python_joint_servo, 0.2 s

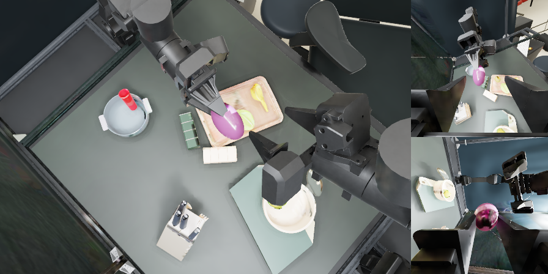R joints 2 70 50 15 1 -89, 45 -47 301, 11 99 -10, 3 10 99, 29. L joints -3 90 108 -51 1 23, 19 32 372, 3 -84 -55, -93 17 -33, 74. Camera 150 24 756, -12 -13 -98, -70 72 -1
right.servo_j([0.035, 1.230, 0.875, 0.257, 0.011, -1.554])
right.gripper.move(0.029)
left.servo_j([-0.050, 1.569, 1.888, -0.894, 0.009, 0.401])
left.gripper.move(0.074)

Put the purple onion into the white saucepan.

right.servo_j([0.081, 1.205, 0.836, 0.368, 0.018, -1.559])
right.gripper.move(0.000)
